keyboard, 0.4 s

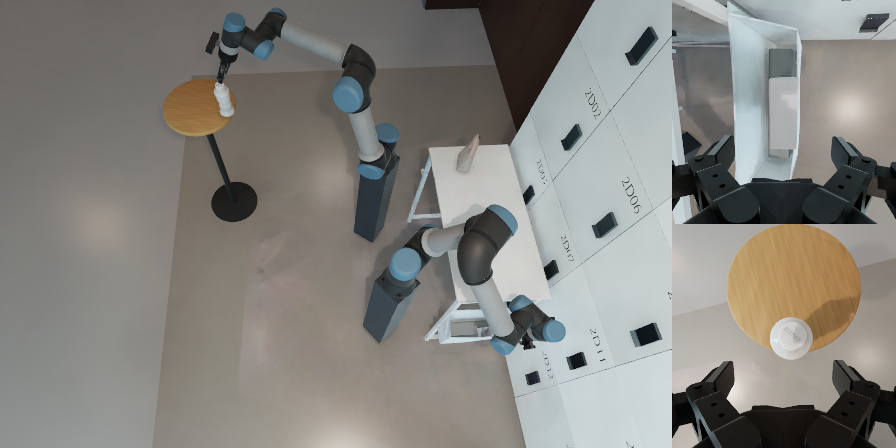R -446 1403 1417, -34 94 6, 19 0 98, 85. L 774 1827 453, -2 97 25, 9 25 -96, 85. Camera 1824, 1 89 45, 100 -2 0

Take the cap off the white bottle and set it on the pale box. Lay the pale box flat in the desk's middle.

R> a23 f48 w14 x13 L> f56 w15 x9
